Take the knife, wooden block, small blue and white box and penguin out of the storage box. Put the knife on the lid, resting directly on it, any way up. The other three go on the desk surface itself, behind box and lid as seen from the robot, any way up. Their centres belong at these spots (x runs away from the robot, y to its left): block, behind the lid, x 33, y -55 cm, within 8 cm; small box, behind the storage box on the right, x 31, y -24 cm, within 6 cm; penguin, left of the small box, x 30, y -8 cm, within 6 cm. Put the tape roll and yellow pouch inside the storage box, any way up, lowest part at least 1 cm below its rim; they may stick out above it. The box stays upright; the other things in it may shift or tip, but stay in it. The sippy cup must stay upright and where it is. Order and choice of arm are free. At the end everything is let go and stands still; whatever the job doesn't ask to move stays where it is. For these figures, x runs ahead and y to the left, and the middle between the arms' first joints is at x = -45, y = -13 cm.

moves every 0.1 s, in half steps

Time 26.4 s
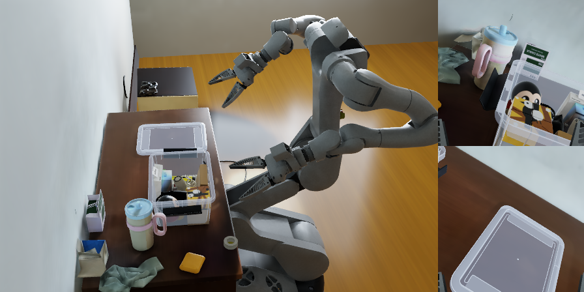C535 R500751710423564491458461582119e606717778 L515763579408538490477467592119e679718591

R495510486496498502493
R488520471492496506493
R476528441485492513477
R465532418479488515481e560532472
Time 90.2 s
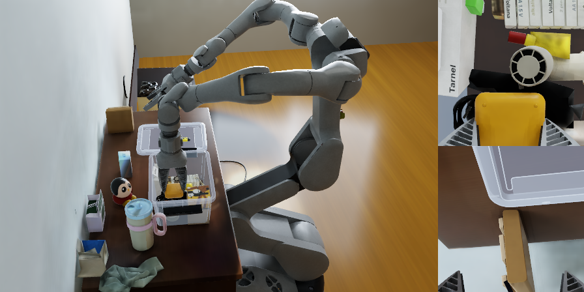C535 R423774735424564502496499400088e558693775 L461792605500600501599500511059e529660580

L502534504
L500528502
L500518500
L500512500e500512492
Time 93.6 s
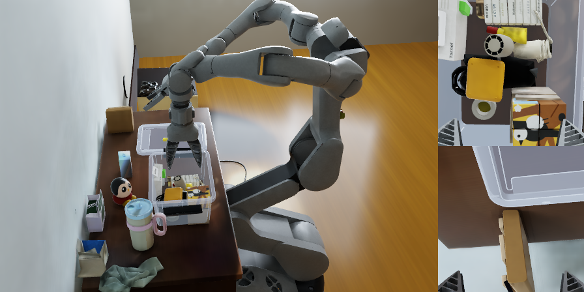C535 R423774735424564502496499400088e558693775 L473760599500600502599500512094e543639568

hold
hold
hold
hold
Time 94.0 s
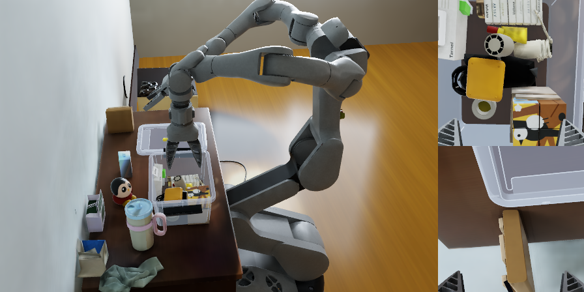C535 R423774735424564502496499400088e558693775 L473760599500600502599500512094e543639568

hold
hold
hold
hold
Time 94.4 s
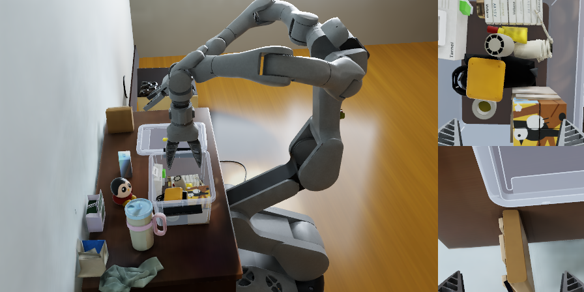C535 R423774735424564502496499400088e558693775 L472760599500600502599500512094e544639568

done
